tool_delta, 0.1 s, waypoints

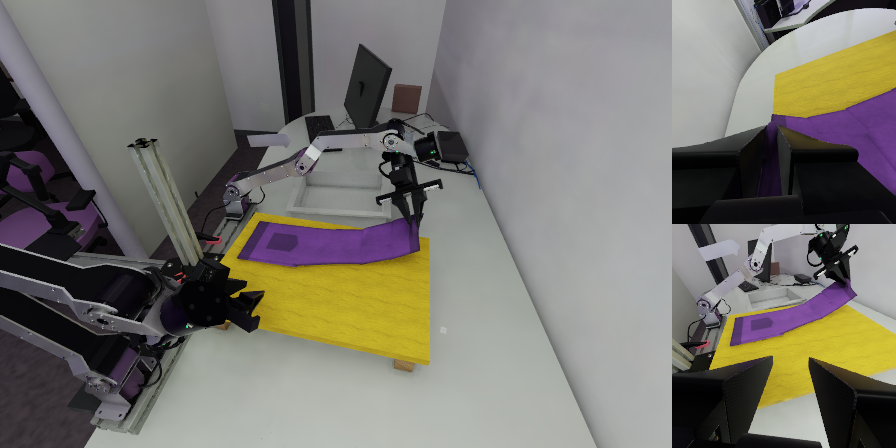R -161 467 362, 44 54 72, 86 0 -52, 44. L 190 473 569, 13 58 -80, -88 45 18, 13. Camera 679, 0 64 77, 100 0 0

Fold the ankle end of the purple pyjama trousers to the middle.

R500501500500500500501 L508496495502501502487
